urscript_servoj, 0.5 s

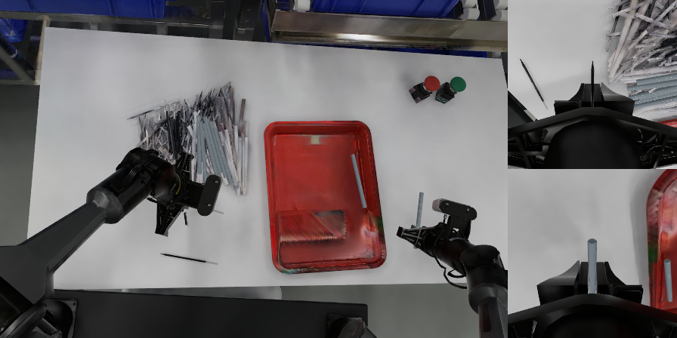R joints -43 89 -38 22 30 -51, 234 -460 59, 34 -5 -94, 16 99 1, 8. L joints -37 104 -64 -16 52 77, 256 67 65, -5 -22 -97, 98 -20 0, 3. Camera 149 23 863, 23 -12 -97, 7 -99 14
servoj([-0.7449, 1.5552, -0.6597, 0.3758, 0.5305, -0.8883]) # right
rq_move(232) # right
servoj([-0.6398, 1.8162, -1.1251, -0.2762, 0.9146, 1.3371]) # left
rq_move(247) # left

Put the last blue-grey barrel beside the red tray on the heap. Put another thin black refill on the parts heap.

servoj([-0.7320, 1.5348, -0.6602, 0.3672, 0.5352, -0.8719]) # right
rq_move(255) # right
servoj([-0.6332, 1.8130, -1.1502, -0.2590, 0.9331, 1.3285]) # left
rq_move(255) # left
